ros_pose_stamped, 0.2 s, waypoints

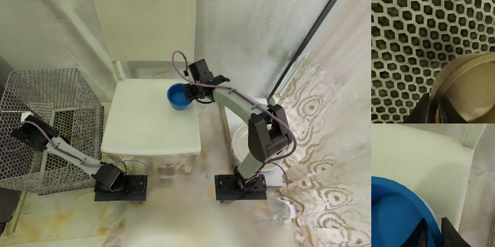R 368 -39 486, 50 30 -81, 34 -93 -13, 12. L 251 644 112, 28 2 -96, 77 -60 21, 8. Camera -172 -3 1232, 46 -2 -89, -1 -100 2
right_pose: {position: {x: 0.3679, y: -0.0392, z: 0.4859}, orientation: {x: -0.940, y: -0.146, z: -0.286, w: 0.114}}
right_gripper: {position: 0.0117}
left_pose: {position: {x: 0.2515, y: 0.6442, z: 0.1122}, orientation: {x: 0.885, y: 0.443, z: 0.130, w: 0.055}}
left_gripper: {position: 0.0082}

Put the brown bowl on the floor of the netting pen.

right_pose: {position: {x: 0.3531, y: 0.0042, z: 0.4495}, orientation: {x: -0.939, y: -0.182, z: -0.262, w: 0.129}}
right_gripper: {position: 0.0000}
left_pose: {position: {x: 0.2519, y: 0.6405, z: 0.0442}, orientation: {x: 0.885, y: 0.443, z: 0.133, w: 0.054}}
left_gripper: {position: 0.0000}
